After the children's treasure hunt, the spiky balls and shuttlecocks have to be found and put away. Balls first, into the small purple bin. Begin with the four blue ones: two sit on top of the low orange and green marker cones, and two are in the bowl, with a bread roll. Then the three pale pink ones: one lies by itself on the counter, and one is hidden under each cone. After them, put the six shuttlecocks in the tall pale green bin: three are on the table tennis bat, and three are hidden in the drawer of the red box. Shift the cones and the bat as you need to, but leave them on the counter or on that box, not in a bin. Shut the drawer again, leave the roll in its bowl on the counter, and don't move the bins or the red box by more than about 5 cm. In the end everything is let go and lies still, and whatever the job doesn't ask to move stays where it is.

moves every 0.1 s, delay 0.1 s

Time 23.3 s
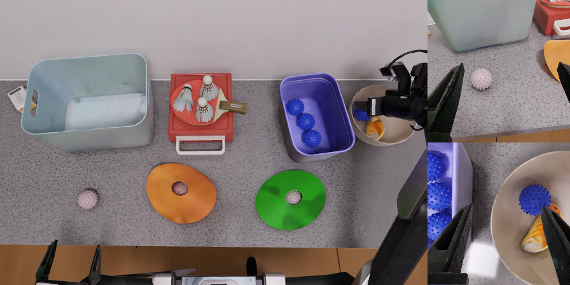C569 R604680353485581556598505519065 L418671259510511599599507490095

R529543496499494496500
R517532497500496498500
R508518497
R503507498
R502501499
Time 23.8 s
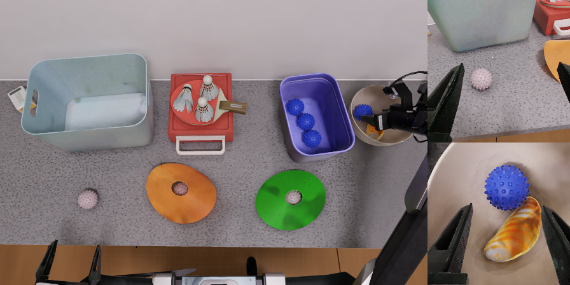C569 R614696352484582555596500528065 L418671259510511599599507490095

hold
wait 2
R500508505497500499500
R498516510494500498500
R495527515493500498500
R491537517493500499500
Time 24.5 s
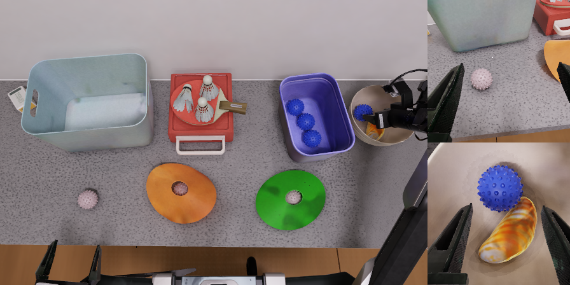C569 R615697354486584553596499527065 L418671259510511599599507490095

R491534514495500501500
R493528509496499501500
R496517504498500501464
R497509502499500500464
R498503501499500500478
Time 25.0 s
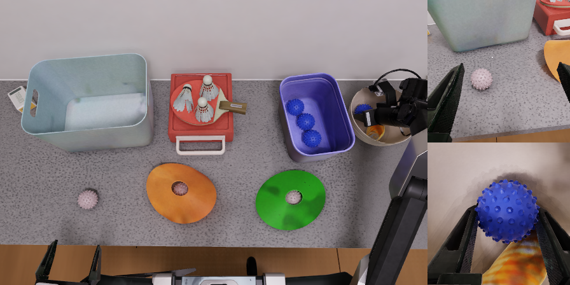C569 R613708359486586549596500528052 L418671259510511599599507490095

R498501501499500500479
R497501500499500500479
R497501500
R498501500
hold
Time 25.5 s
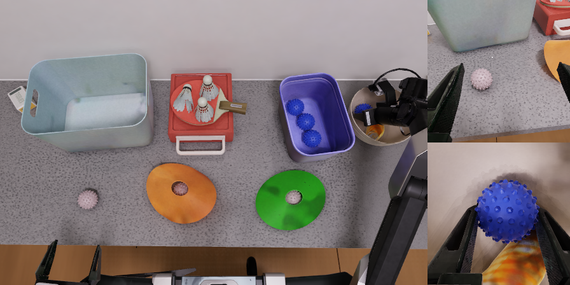C569 R613708359486586548596500527052 L418671259510511599599507490095

hold
R498490498 L499496506494499500500
R497480497 L497493511488498500500
R495460496503501499490 L495491526477497501500
R494444496506501498490 L494490537471497501500
R482431497509502496490 L492498543468496500500
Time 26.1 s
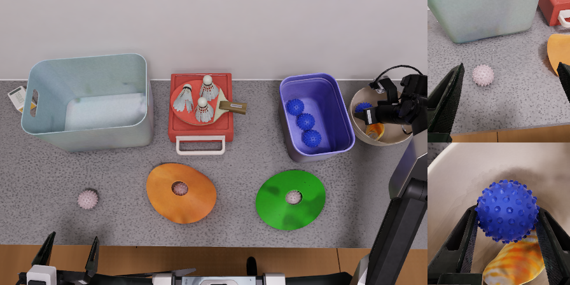C569 R611702358486587547596501527052 L417668265507530595599506490095

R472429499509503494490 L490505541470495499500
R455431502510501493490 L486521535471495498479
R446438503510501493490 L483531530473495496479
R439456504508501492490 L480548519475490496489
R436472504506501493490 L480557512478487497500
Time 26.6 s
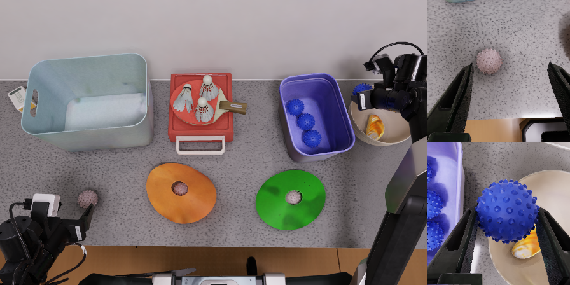C569 R596675358499582557597487519052 L411676282502571571600500498075

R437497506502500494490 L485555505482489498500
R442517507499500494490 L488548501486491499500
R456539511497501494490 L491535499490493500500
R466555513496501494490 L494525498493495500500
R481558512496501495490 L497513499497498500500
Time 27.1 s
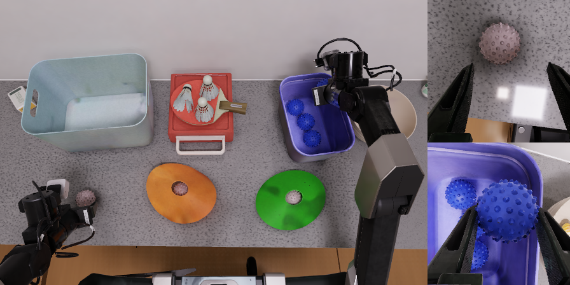C569 R571678362511580559596476514052 L405697285493586551599500514075

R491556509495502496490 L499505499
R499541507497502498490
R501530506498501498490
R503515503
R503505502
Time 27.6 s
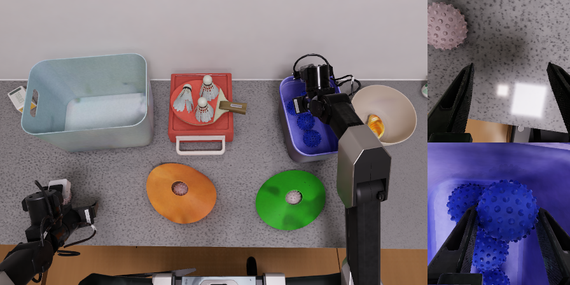C569 R568698366517582555595472513052 L405699284493586550599500515075

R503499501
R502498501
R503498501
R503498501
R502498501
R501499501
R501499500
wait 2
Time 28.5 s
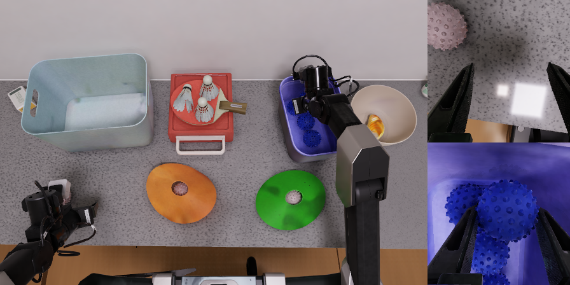C569 R568699366517582554595472513052 L405700284493586550599500515075

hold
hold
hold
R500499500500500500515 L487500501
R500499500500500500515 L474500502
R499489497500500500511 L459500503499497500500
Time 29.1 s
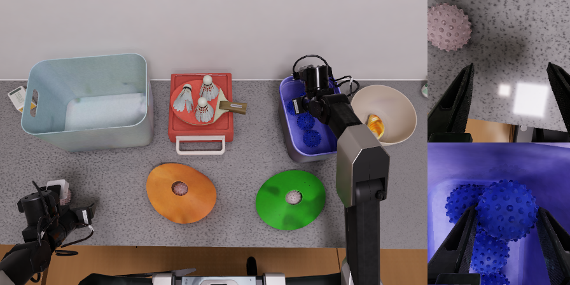C569 R568699366517582555595472513059 L402700284493586550599500513075

R498480493 L451500504500496500500
R495464483 L458500503500496499500
R493451475501500502500 L469501501499497499500
R489450471 L484500501
R489456471 L494500500
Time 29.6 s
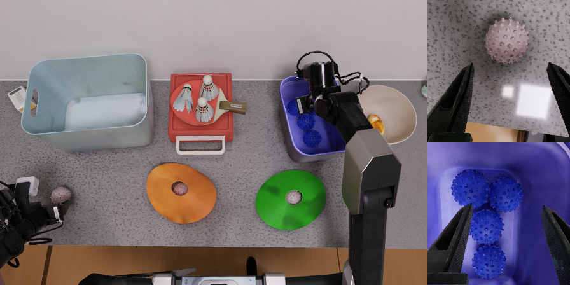C569 R567687359517583554595472513065 L384700286492586550599500516075

R490468476501500499500
R491477482
R494488490
R497496495
R499500498
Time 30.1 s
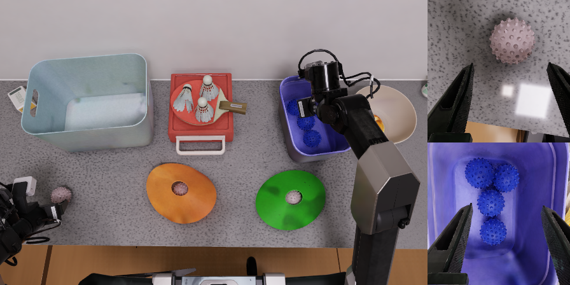C569 R563675351517581556595472512065 L383700286492587549599500516075

R499502498
R499502498
R499502499
R500502499
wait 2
L500508505
L500517510
L501527514
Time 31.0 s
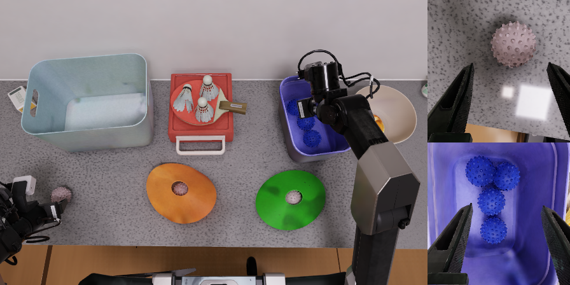C569 R563675351517582555595472512065 L383701288491586550599500516075

L503533515499502499500
L503527512
L502521507
L501511504499500500460
L501505501499500500460
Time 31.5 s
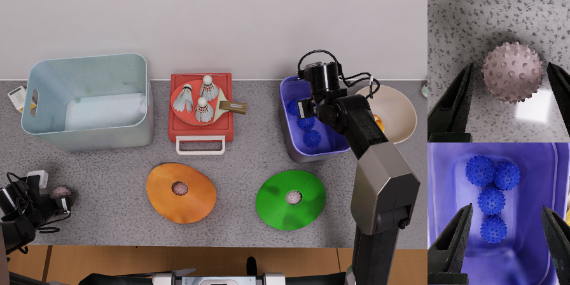C569 R563675351517582555595472512065 L383712294493586550599499515068

L501502500499500500469
L501501500500500500485
L501501500500500500485
L501501500500500500485
R496498496501499502500 L501490497
R492496491501497504500 L501478494
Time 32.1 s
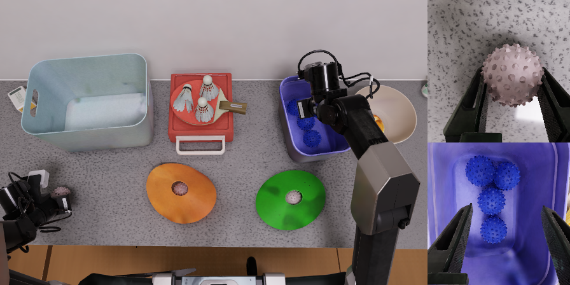C569 R563676351517582555595472512065 L383712294493586550599499515046

R483491483503495507500 L509465493500501499490
R477485477505494509500 L514458496501502498490
R470482468505492511500 L535461501499505494490
R466480464506491512500 L553466506498507490490
R463480461507490513508 L566472510497510487490
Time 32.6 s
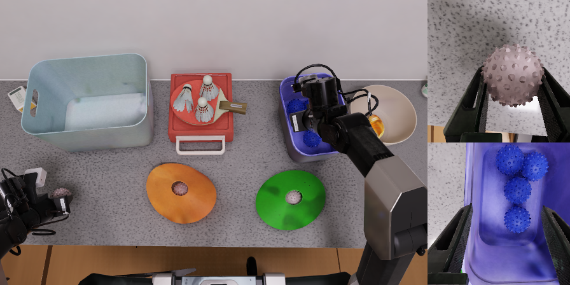C569 R554675341501582557597484520065 L393698290501589545599492513046

R463481461507490513508 L570476511496511487490
R463483460507490513505 L572480512496512486490
R462484460507489513500 L573482512496512486490
R462485460507489513500 L572484511495512486490
R462485461507490513500 L573485511495512485490
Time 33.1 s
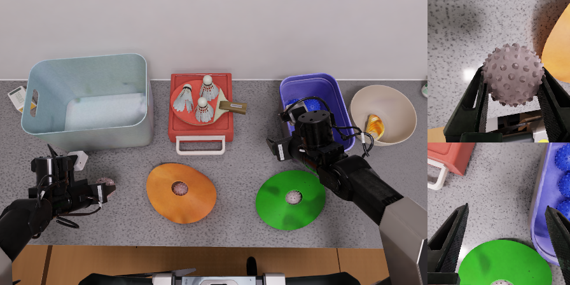C569 R536670323475574562594503535073 L427688295529589536595469500046

R461487461506490513500 L572485511495511485490
R460488460506489513500 L573485510495511486490
R459490461506489512500 L573485510495511486490
R459491462505489512500 L573485510496512485490
R460495468505489511500 L570486510496511485490
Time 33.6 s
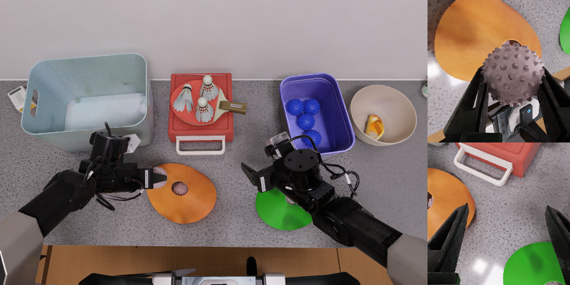C569 R518667306451561563585518549073 L463681299557580520582444489046

R462498473504490510500 L568486510495510486490
R466503483503493507500 L559488509496508488490
R468506491502494505500 L550489508497507490490
R472514503500497502500 L535492506498505493490
R475519512 L526493505499504495490
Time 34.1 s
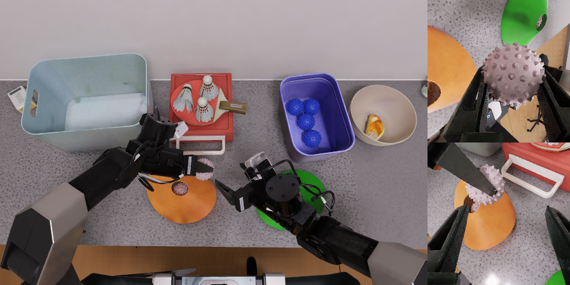C569 R502666298436549559576526560073 L492675303574568504567428484045

R478520515 L513496503500502497490
R480517516 L505498501
R485513512
R489510509
R493505505501499501460 L500498500
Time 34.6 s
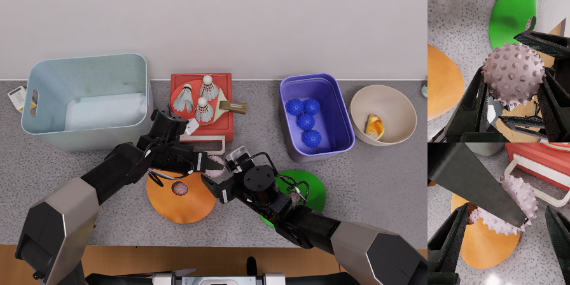C569 R494673304436550558575526560073 L496674304576565502565426483045

R496502503501499501460 L500498500
R498500502500500500470
R498499502500500500484
R499500501500500500484
R499500501501500500484
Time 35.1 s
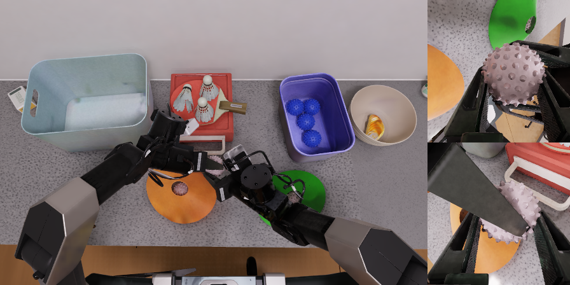C569 R493674305436549559575526560046 L496674304576565502564426483045

L500498500500500500526
R500500501 L499498500500500500526
L490491499500500500518
R501498501 L481484500
R511497506501498498490 L471483499502501505500
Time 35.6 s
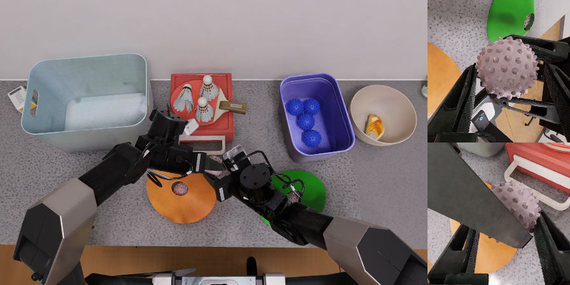C569 R493674305436550559575526560046 L495673303576565501564425482069

R521496513503496495490 L465486499503502510500
R543494527505495490490 L466503494504505521460
R559490537506493488490 L468518492507507531460
R570488545507494487490 L474529489507510535460
R574487548508494487490 L480535486506512535478
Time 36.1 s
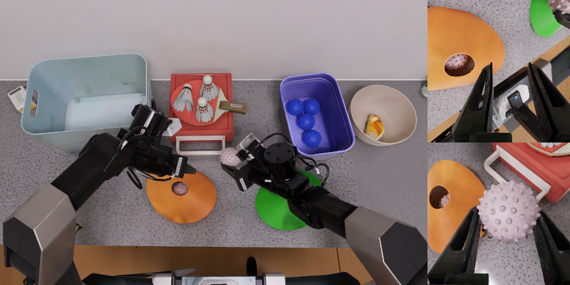C569 R507674312435556551567510574046 L478673301551586504583453469031

R576489548507494486490 L484533486504510531491
R576492549507495485490 L487529487504509527500
R575499549506495485490 L491522490503507520500
R574505548506493485490 L494517492501505514500
R566519546505493484490 L496509496500502507500
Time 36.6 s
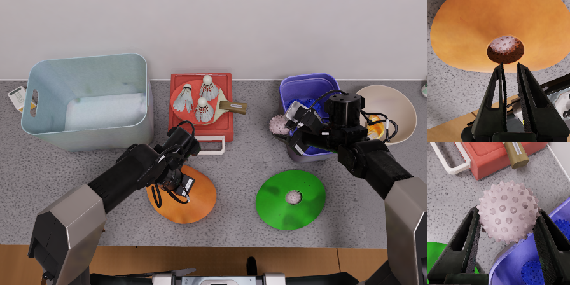C569 R539669332441564549549481585046 L472686296509599509589496455016

R557533544504494485490 L498504497499501503500
R536552538503492485490 L498502499
R520564535503492485490 L498501499
R505564527501492487490 L498502499
R494559522501492490490 L498502499
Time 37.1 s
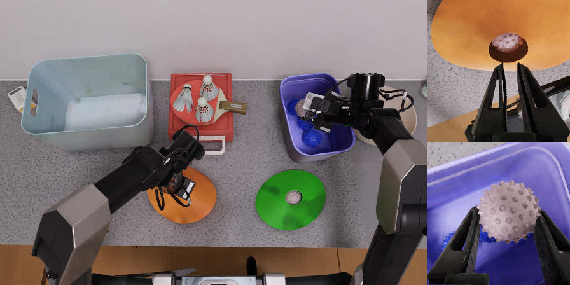C569 R559685351453573549527459587046 L471687296505599509589499454016

R490545514501494493490
R491533509501496495490
R495517504500498497490
R497507501
R498502499
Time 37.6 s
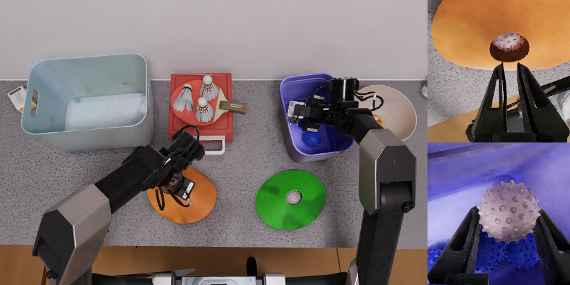C569 R556701357457577548517455588046 L471687295505600509589500454016

hold
hold
hold
R500499500500499500520 L500510500
R500498500500500500520 L500519499
R504487497500500501514 L499527499
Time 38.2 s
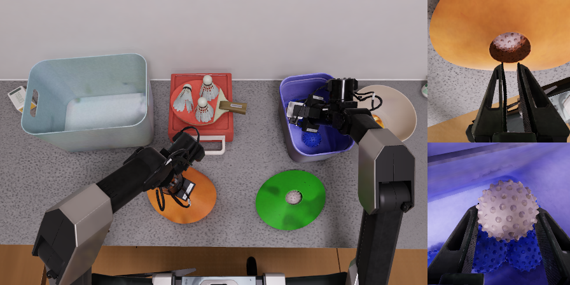C569 R556701357457577547516455588057 L471690295504600508588500453016

R506477493 L499530500
R517459484 L499527500
R527446475 L500523501
R532446473502502500500 L500512501500500500540
R531452473503502499500 L499505501500500500540
